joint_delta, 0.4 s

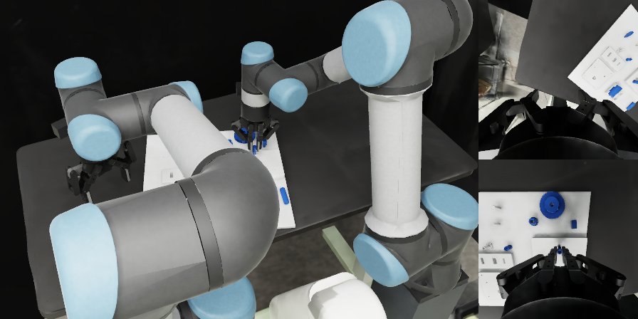R joints -172 -73 116 -133 -90 27, 487 -47 65, 0 0 -100, -33 -94 0, 11. L joints -182 -109 126 -108 -90 -22, 341 370 208, 0 0 -100, 34 -94 0, 85. Camera -441 413 974, 67 -30 -68, -41 -91 0

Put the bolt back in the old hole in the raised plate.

R500508503491500500489 L500500500500500500501
